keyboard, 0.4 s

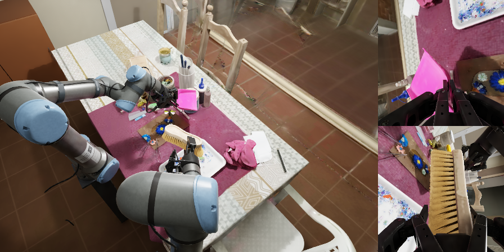R -9 887 589, -7 35 94, 22 -91 35, 68. L -71 886 834, 52 83 20, -72 55 -42, 6. Camera 1082, 0 79 62, 100 0 0

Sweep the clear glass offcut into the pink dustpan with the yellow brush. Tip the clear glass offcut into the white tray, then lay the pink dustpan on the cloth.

R> a9 f2 w11 q3 l2 x40 L> a22 f4 w5 e3 x6
